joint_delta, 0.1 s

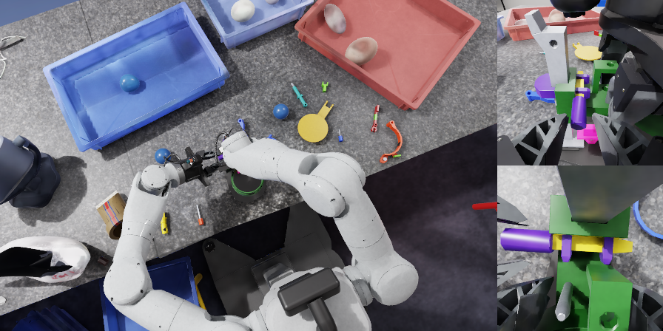R joints 37 -101 -67 -83 -163 32 -24, 468 -9 134, 15 1 -99, 10 -100 0, 54. L joints 2 -47 23 -71 -71 -6 -50, 507 46 158, 8 -86 -50, -100 -10 0, 24. Camera 191 77 1257, 22 -10 -97, -41 -91 0

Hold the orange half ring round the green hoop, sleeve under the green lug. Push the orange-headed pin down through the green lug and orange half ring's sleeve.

R501499500501502500497499 L500502501498500501502501
